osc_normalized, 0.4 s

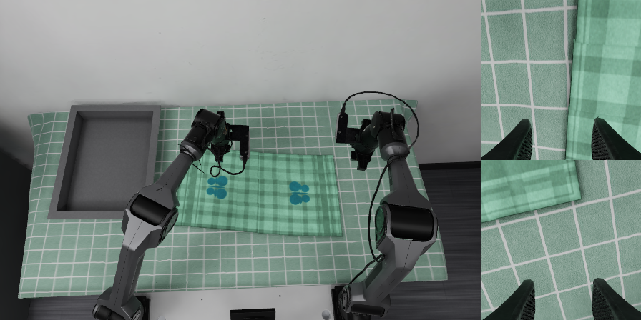R 404 -354 112, 12 0 -99, 97 -23 12, 35. L 466 30 88, 23 -12 -97, -97 7 -24, 35. Camera 13 3 1046, 38 -2 -93, -5 -100 0

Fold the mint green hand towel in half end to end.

[0.088, 0.145, -0.060, -0.023, 0.013, 0.088, 0.31, 0.058, 0.280, 0.010, 0.074, 0.002, -0.016, 0.29]
